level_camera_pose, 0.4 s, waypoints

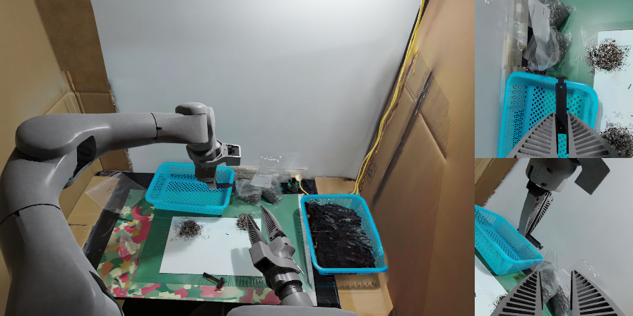R 57 738 618, -26 3 96, 74 -64 22, 40. L -76 743 747, 5 94 34, 4 34 -94, 13. Camera 878, 0 65 76, 100 0 0
R514685405474503596574436522040 L481686437505594534504534406013

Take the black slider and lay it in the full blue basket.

L489679434517586547467550420000
